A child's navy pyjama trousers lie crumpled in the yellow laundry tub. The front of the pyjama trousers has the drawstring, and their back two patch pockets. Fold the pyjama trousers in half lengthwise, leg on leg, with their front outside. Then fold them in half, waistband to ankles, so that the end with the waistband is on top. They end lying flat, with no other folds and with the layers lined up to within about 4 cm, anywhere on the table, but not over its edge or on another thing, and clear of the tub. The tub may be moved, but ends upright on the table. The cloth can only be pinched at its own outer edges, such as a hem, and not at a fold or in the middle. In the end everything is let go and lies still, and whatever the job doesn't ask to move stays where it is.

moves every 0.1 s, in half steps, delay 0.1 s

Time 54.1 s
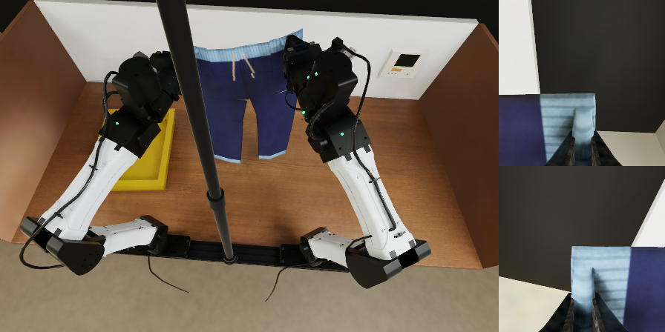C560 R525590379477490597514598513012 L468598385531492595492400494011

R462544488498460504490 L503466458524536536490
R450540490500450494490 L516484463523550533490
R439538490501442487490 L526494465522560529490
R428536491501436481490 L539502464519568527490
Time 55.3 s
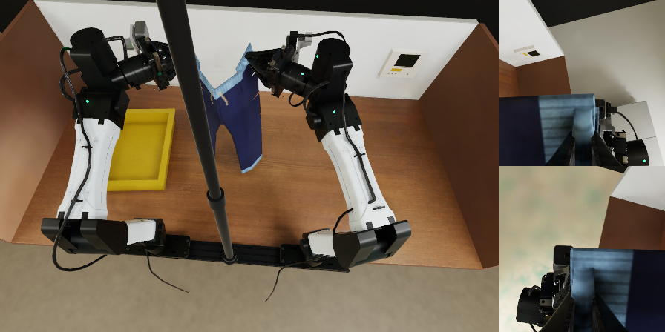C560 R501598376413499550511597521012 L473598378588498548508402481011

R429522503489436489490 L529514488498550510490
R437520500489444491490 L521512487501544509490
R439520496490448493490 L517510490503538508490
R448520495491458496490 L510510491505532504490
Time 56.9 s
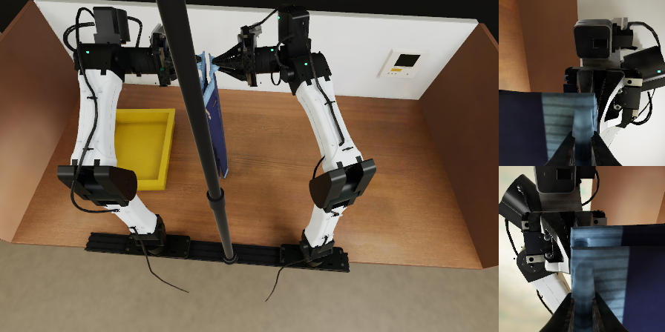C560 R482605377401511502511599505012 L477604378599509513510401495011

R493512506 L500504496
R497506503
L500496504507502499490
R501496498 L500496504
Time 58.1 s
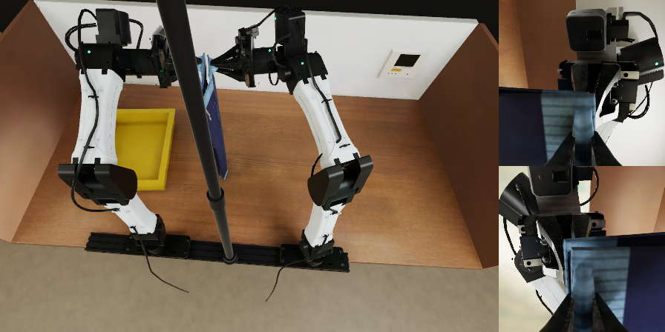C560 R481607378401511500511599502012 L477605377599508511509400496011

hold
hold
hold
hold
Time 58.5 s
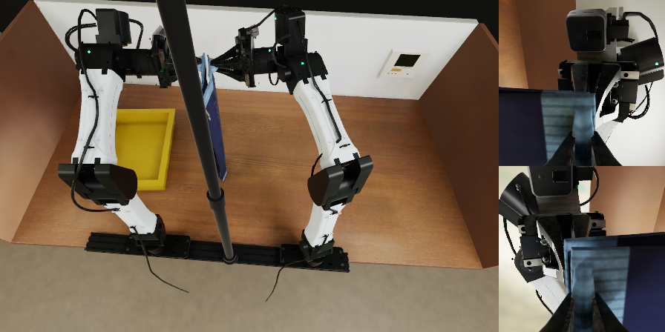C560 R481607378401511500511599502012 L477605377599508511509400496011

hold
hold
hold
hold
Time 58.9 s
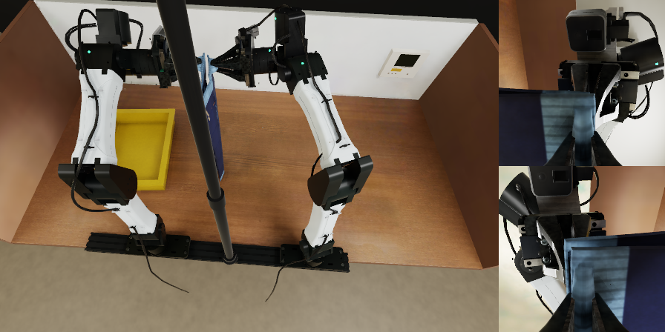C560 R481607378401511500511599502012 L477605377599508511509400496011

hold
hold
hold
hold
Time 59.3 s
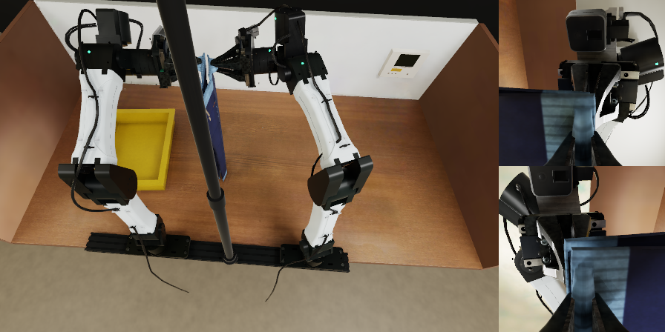C560 R481607378401511500511599502012 L477605377599508511509400496011

hold
hold
hold
hold
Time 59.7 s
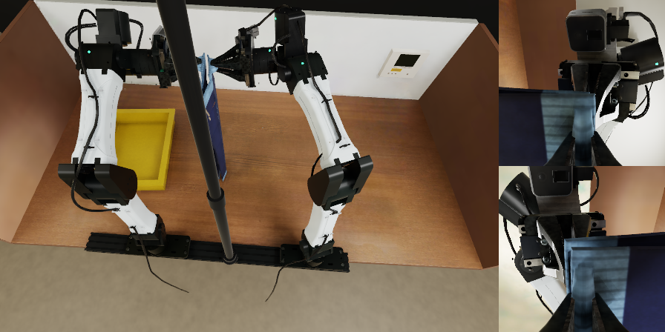C560 R481607378401511500511599502012 L477605377599508511509400496011

hold
hold
hold
hold
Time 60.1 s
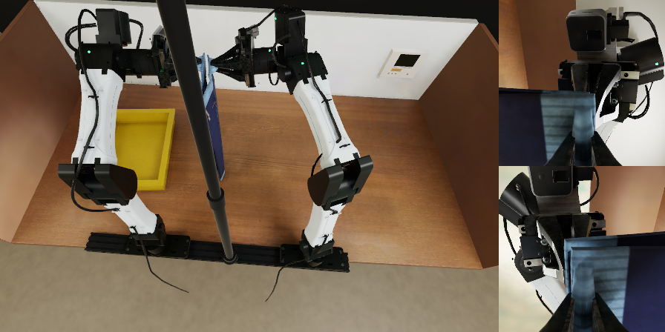C560 R481607378401511500511599502012 L477605377599508511509400496011

hold
hold
hold
hold
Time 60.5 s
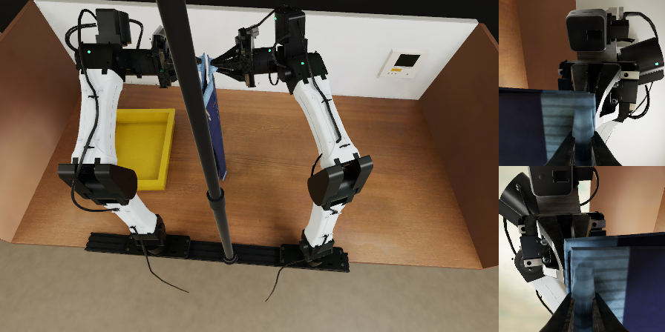C560 R481607378401511500511599502012 L477605377599508511509400496011

hold
hold
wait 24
R525502498498504495490 L525500498497502503490
R550504495495508491490 L549500497494506504490
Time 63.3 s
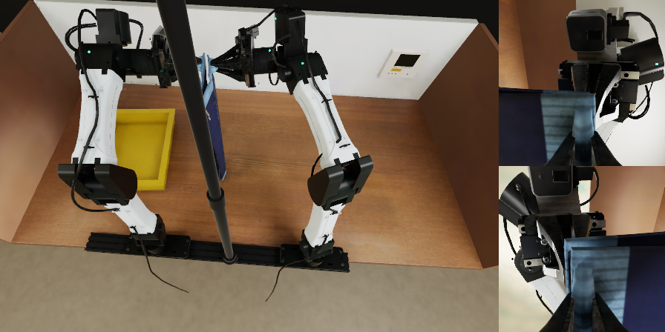C560 R482607377401513500513599498012 L477605378599508511509401495011

R603522493500516485490 L603524492489514511490
R644538493504522480490 L645552485480520516490
R668562488515522474490 L670596489480520522490
R668572482531516472490 L674632504482518527490
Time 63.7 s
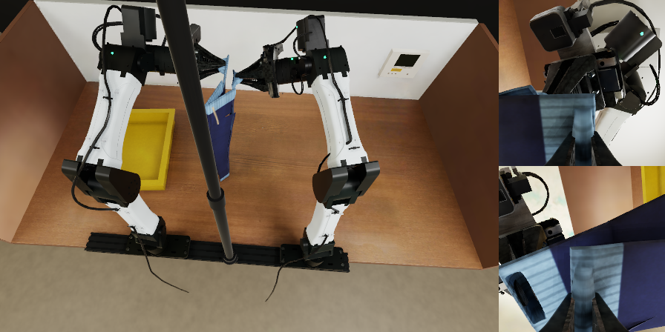C560 R500616376404525508523594476012 L494605374599512500512401491011

R667592490544520469490 L677662518482514532490
R668610499548528464490 L678670521489514532490
R679632489532534455490 L684674512493512532490
R684636476521534450490 L689670504498514530490
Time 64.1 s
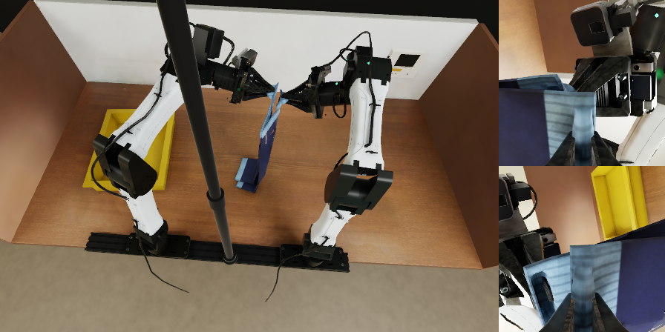C560 R530631375412538528533592478012 L524626373596524485524403495011

R681638477511524448490 L686658501501510522490
R675642476503516447490 L678644501507508514490
R665640479494504452490 L666634498504504510490
R663646480483498458490 L661630499502502510490
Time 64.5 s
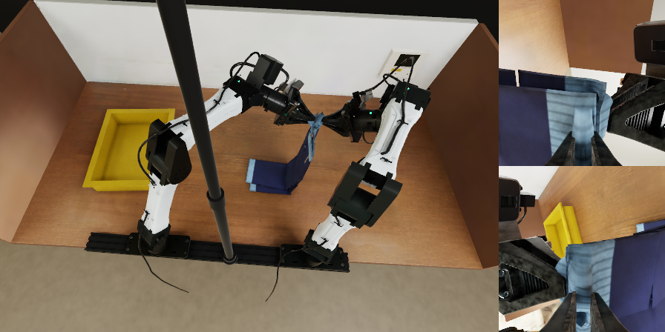C560 R564653371434559546553581474012 L558653372591534476533406490011

R629626483483494469490 L627608497501500509490
R597598482486492477490 L597588497501498507490
R550556484493492486490 L554546501
R524532489497494492490 L528516505
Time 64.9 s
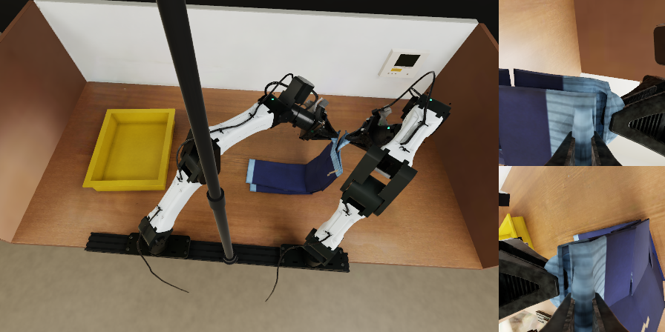C560 R581668370441570541562571468011 L574667371589538474537408491011

R509518493 L514508502
R506514496 L513510501
R506512496 L512516498
R505512498 L512516498
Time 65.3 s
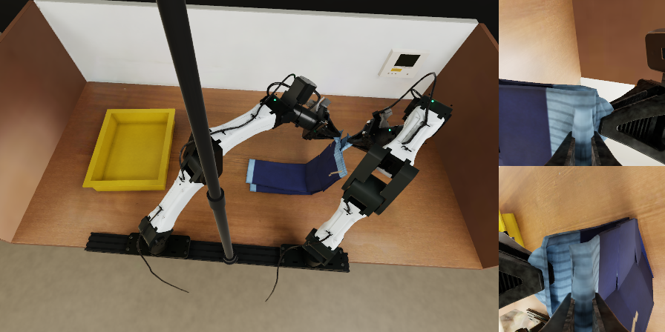C560 R582669369442572539565569469011 L576667372589538476536407490011

R503512497 L510518498
R502512496 L509516495
R500510496 L506510496
R501508498 L503504497
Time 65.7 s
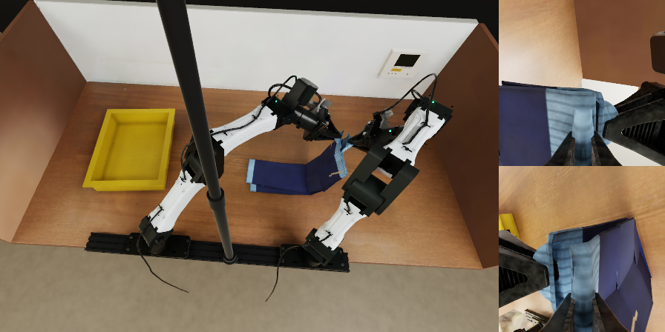C560 R583670369443572539565569469012 L577669372589538476537408490011

R500504500
hold
hold
hold
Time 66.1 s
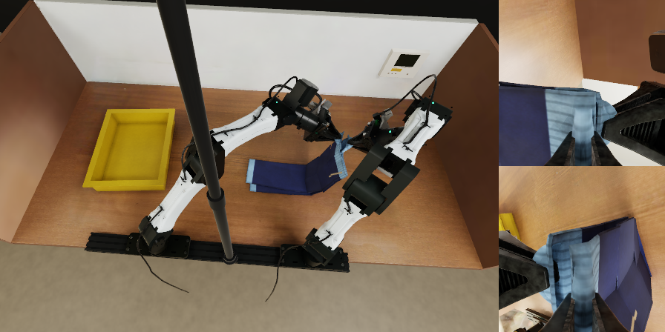C560 R583671369442572539565569469012 L577669371589538476537408490011

R481502505499492502490 L479500504499494502490
R463504510498486504490 L460504507499490502490
R422512521498470506490 L410514512495478507490
R384514529498458510490 L371500517496466505490
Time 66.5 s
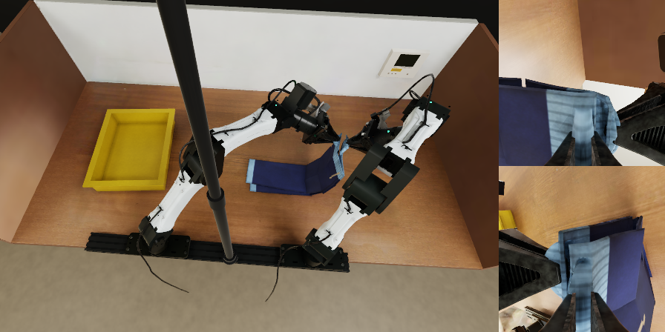C560 R581672369441572536566569470011 L575673372590539478538408490011

R355514530498448514490 L343492518496460505490
R348514525495448517490 L334496517494460504490
R351524518498456514490 L337516511494464504490
R356530513502464510490 L340536508493466506490
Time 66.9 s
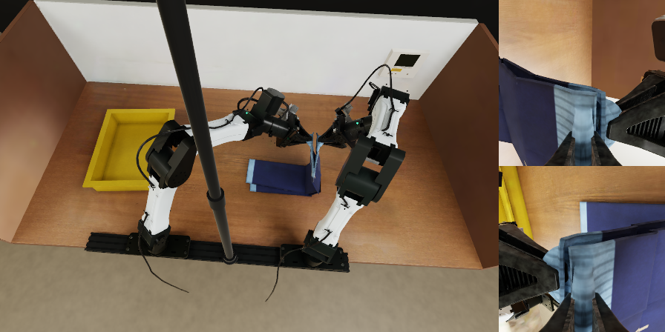C560 R558676374429569515568572488012 L553675374592540494540408499011

R364542508503476508490 L351560504491474505490
R370546504501484507490 L360572502492480503490
R382546498498492504490 L375582497492488503490
R392542493498496504490 L387584489495496502490
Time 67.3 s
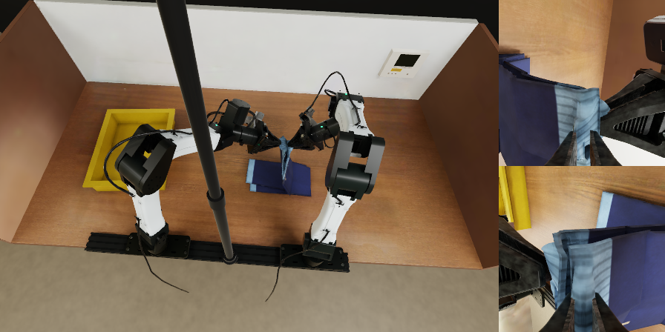C560 R536689377427568503568573503012 L530686377590542508541409509011

R402554491497504501490 L400592484498506504490
R406568491498508499490 L407602483500516506490
R421572486493512497490 L425610481500522511490
R437570484489516495490 L436620477498524514490
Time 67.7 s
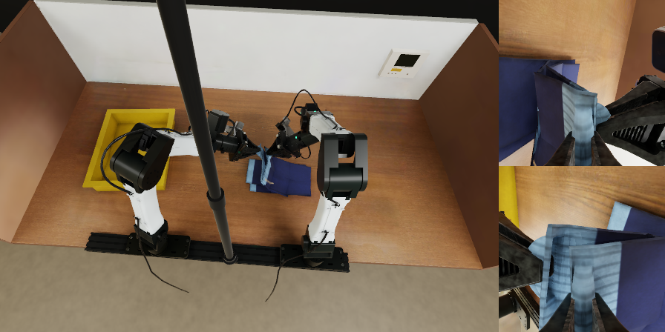C560 R520704377427568504568572509012 L514701379589545508544411512011

R459562489489518495490 L453604473500524515490
R467558490489516495490 L466584477505522515490
R480548491487514495490 L480552485507518509490
R486540492487512495490 L482544492507512509490
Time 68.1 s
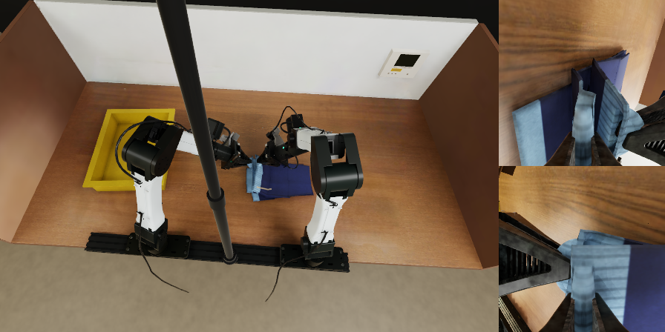C560 R513715377429570509570571504011 L509716377585552497552415508011

R491524492489508495490 L478540491502506512490
R494524489490504493490 L479538487499502513490
R497522488490502493490 L479534487497500512490
R498522490492502492490 L479536487495500511490
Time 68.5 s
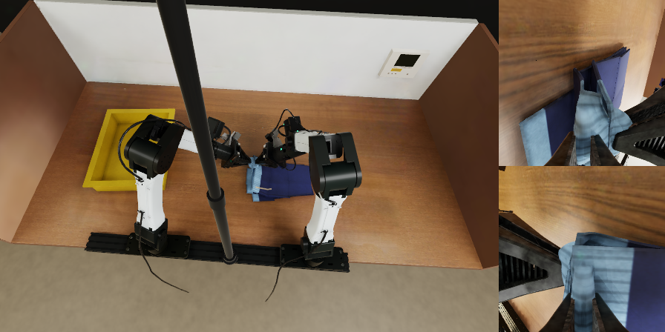C560 R512716377429569510570572501012 L508717378586551496552414504011

R498522490492502492490 L479534487495498511490
R498520490492502492490 L482534486495498511490
R499518491494500493490 L481532488495498511490
R501516492496500494490 L483530489495498511490
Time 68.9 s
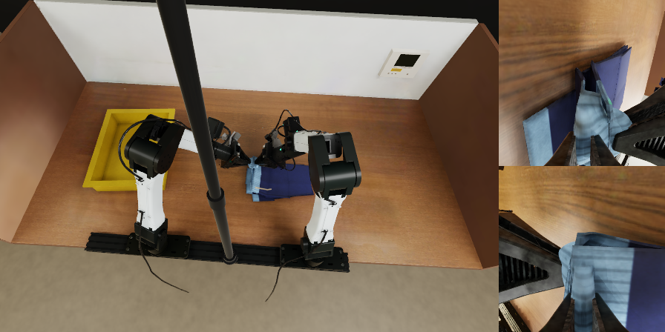C560 R512716377429569509570572500012 L508717378586552495552414503011

R501516492498500495490 L485528489496496509490
R504512495 L488526493496496509490
R507510499 L490522493496496509490
R507506503 L493516501499496508490
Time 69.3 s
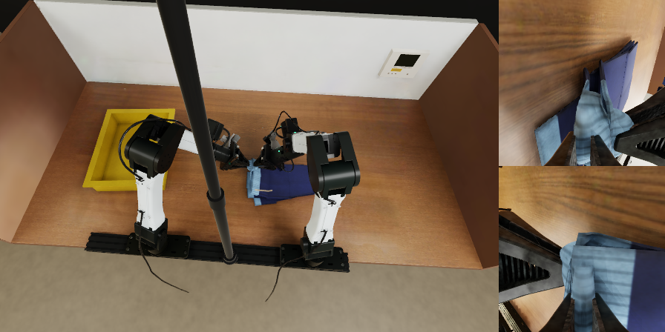C560 R511718375429571507571571499011 L507719376585553494553415504011

R505500504 L495510502500496504490
R495476511506500507490 L514470508505502489490
R490468513507498509490 L515464506504504486490
R488468512506498511490 L514466504503504488490
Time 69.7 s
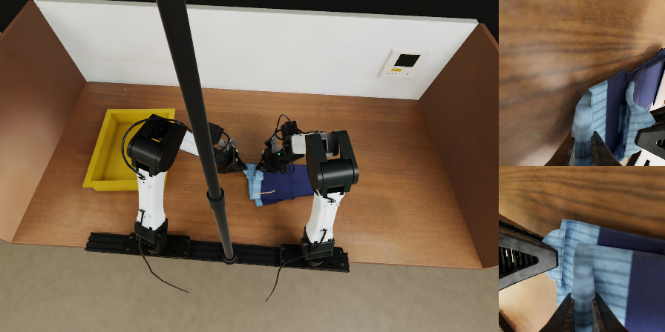C560 R513722374434575506575566496012 L504726376580560496560421508011

R488470512507498509490 L514466504503504488490
R490472513507498509490 L514468504503504488490
R493474512507498505490 L513468505503504488490
R495478511507500503490 L511472505504502491490
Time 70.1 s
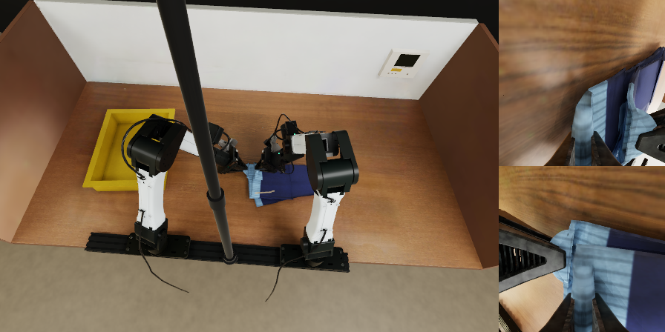C560 R512721374431573506573569497012 L505725375581559495559420508011

R499484508 L510476507505502493490
R500494504 L506484507
L502494505
L502496505
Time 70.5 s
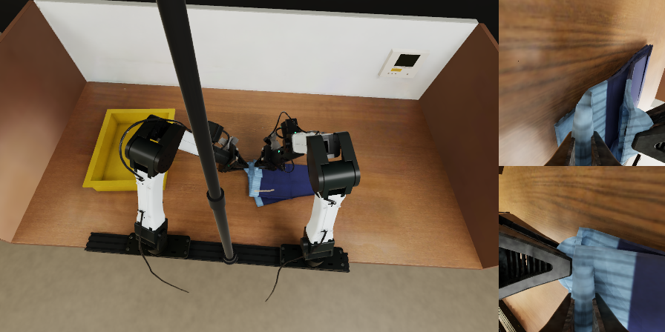C560 R512718375431572508572569499012 L505722376582557495557418507011

L502498505
hold
hold
hold
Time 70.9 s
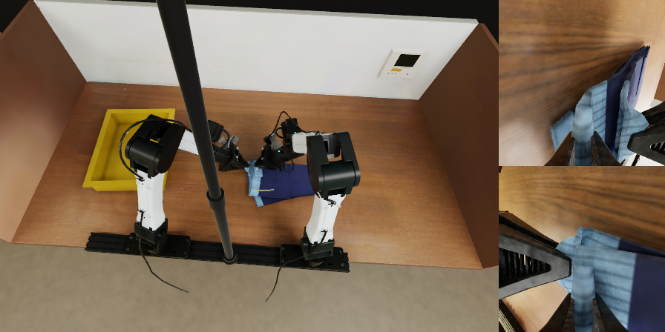C560 R512718375431572508572570499012 L506722376583556496556418506011

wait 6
R503498499 L501498498
R505492498 L503492497499500497490
R512478498499500502490 L509476499
R518462499 L513462499500498494490
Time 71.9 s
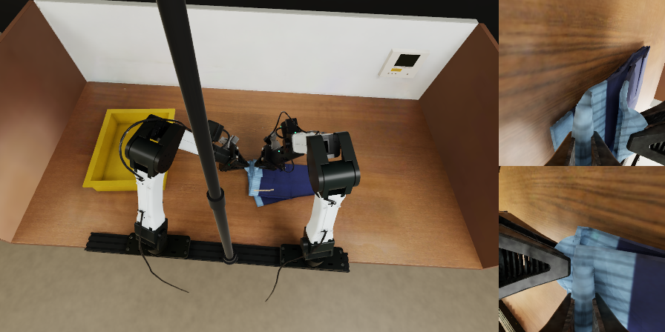C560 R512718375431572507572569498012 L506721376583556496556418506011

R523444508504502506490 L522442499500498489490
R526430511508500508490 L529430497501498487490
R529414508507500509490 L537414494500500485490
R533402505508500512490 L543400496501500483490
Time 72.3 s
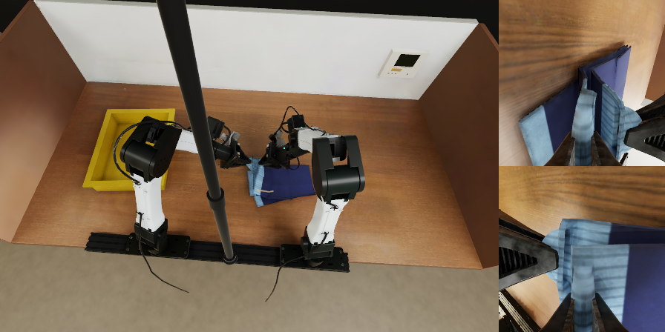C560 R517710374431572507572569492012 L509712376585552497552415505011

R538382507511502515490 L550380495499500482490
R542370505512502518490 L551370491499500482490
R543364505511502520490 L553364488498502484490
R542362505513500521490 L553362488497502486490
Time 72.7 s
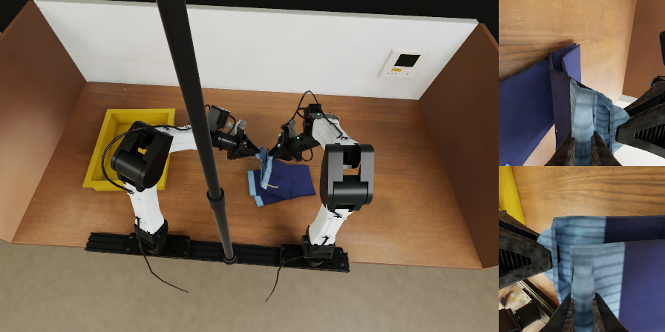C560 R525691373427568509567573487012 L517692376589545498545411502011

R533360503515500521490 L546360489497502488490
R527358503517500522490 L541358489498502490490
R516352503516500524490 L530354491499504491490
R509350504516500524490 L523352492501504492490
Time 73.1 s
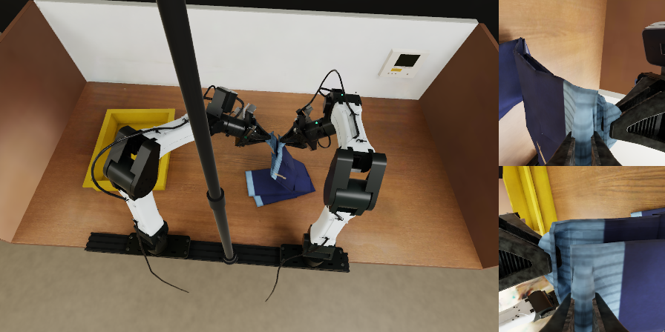C560 R531672372423563511561578485012 L523672375591541496541409502011

R500358506520504526490 L511356494504504491490
R492372509520510526490 L504362491504504491490
R480374507514512528490 L491364490504504491490
R470362500511512531490 L482362492505504489490
